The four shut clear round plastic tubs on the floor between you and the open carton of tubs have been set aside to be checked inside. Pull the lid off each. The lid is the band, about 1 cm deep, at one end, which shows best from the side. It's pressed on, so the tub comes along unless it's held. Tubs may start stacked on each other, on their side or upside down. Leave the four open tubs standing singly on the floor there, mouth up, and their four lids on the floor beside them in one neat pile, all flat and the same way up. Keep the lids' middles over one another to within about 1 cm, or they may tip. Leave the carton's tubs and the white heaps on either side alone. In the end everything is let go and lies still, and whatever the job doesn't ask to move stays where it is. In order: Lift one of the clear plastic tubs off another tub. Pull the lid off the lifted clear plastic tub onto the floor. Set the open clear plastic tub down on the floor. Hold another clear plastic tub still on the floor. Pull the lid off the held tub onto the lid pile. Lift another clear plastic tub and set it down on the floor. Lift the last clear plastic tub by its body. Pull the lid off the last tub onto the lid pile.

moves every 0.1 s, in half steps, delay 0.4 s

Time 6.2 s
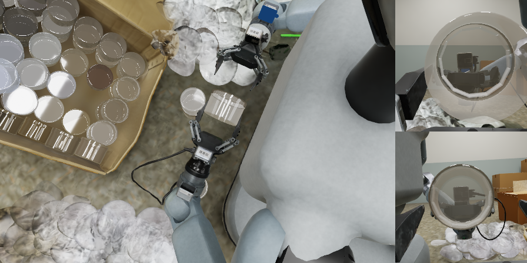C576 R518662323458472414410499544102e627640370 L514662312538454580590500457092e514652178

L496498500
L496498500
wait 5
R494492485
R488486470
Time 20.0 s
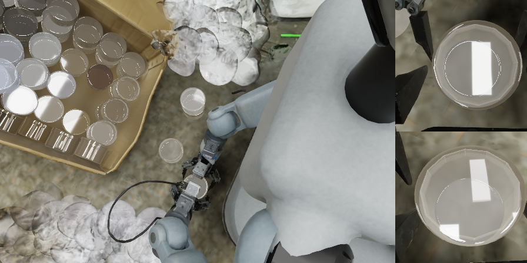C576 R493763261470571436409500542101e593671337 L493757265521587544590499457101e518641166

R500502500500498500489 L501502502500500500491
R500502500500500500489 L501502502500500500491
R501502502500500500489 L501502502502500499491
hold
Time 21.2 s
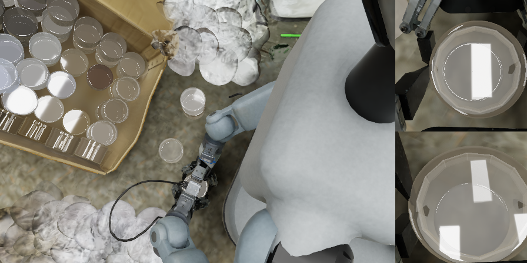C576 R493764259470570435409500541092e590672338 L493756265521587545591500458092e518641166

L489460476
R498500501500500500514e491500521 L494474490
R500500500500500500511e492500518 L499490498
R500500500500500500508 L501498502
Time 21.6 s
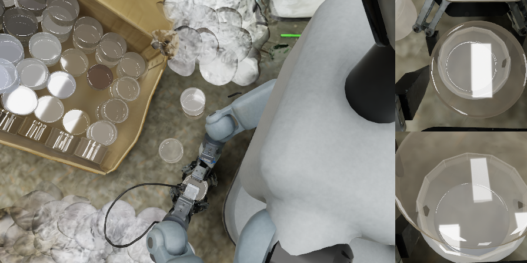C576 R493764259470570435409500541092e589671340 L492750262521586545591500458092e517636163

R499496494 L501498502
R497496495
R498496497
hold
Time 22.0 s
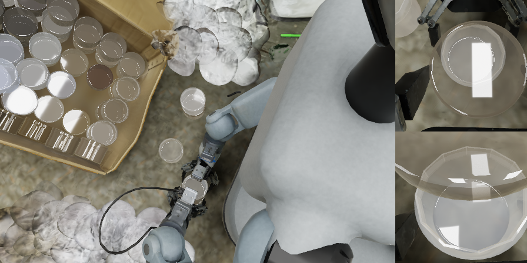C576 R493765260471571436409500541100e588671342 L491746260521587545591500458092e516632160

R499490503
R501482506
R507462512
R512448516e521488537
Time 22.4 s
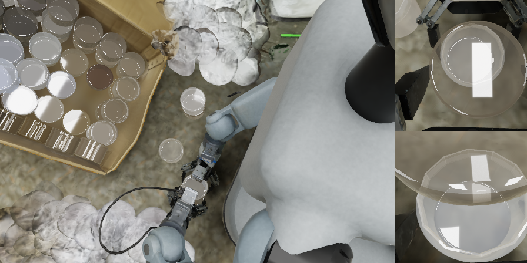C576 R493765260471570435409500542101e589671343 L491746260521586545591500458092e516632160

R516422537502500499500e533480555
R525402553504498500500
R531394567507500501500 L507500512
R537398578508500498500 L514502524500502500490
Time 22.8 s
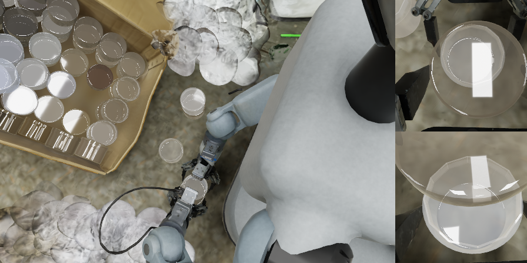C576 R494758262471570435409501542101e592669347 L491746260521586546591500458092e517632161

R539398581508500498500 L531506551500506500490
R537398582509500500500 L542508571500508500490
R541398580508498498500e550446552 L555508598502510499490
R539400581508498498500e549444546 L561510608502512499490
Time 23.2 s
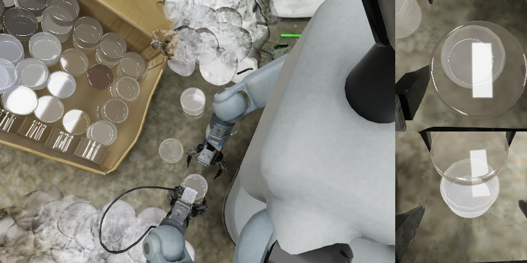C576 R500743274472574439409501542101e599664358 L491746261521587545591500458092e517634162

R536400585510502497500 L565510615502514499490
R541402585510500497500 L564512613502514499490e513574580
R540402583511498499500 L563512612502512499490e515570583
R539404586512500498500e542416545 L564514611500512500490
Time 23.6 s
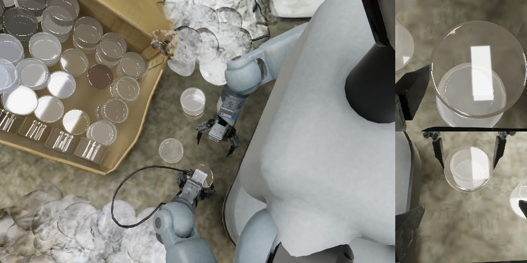C576 R510721294475579444409500541101e610651373 L501748279524587543588500452092e519646171

R536412576511500499500e541422532 L563516609500514500490
R532422569508500498500 L563516609500512500490
R524446551506500499500 L554516591500510500490
R512466534 L551514579500510500490
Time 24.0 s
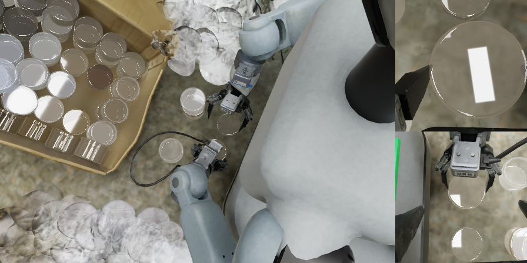C576 R518704309478583450409501541101e616638383 L512750300528587542583500445092e520659185

R508484514 L534514552498508501490e512522558
R504496507 L524508535499506498490e512514542
L510508513
Re498510497 L499506503
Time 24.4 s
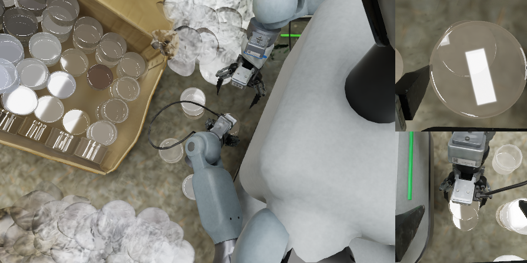C576 R523690321479586454409500542101e623624388 L524752321531586540579501439092e521668203

Re498510497 L499504498
hold
hold
hold
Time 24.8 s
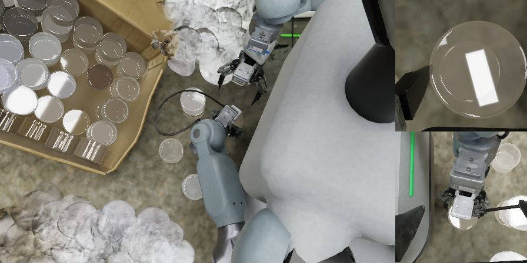C576 R524689323479586454409500542101e624622388 L528753327533586539577500436092e522671210

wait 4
L499520503
L497538504
L497554502
L496560505
L497548502
